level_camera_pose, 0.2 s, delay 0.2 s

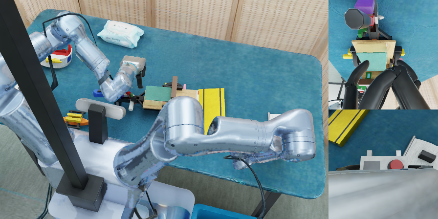R 385 967 609, -26 71 66, 93 -1 37, 73, tips -12 84 130, -25 143 145, -25 80 84, -39 82 69, -57 80 62. L -74 924 817, 53 85 -5, 8 0 100, 50, tips 31 88 123, 57 127 143, 46 80 85, 53 84 62, 67 80 48. Camera 1058, 1 80 59, 100 -1 0
R596742402474571566593499537073t500500500i500500500m500500500r500500500l500500500 L482731454553585495508500600050t500500500i500500500m500500500r500500500l500500500

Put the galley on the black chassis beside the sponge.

R583739410462570560584499555027 L479729462554584495509500600050
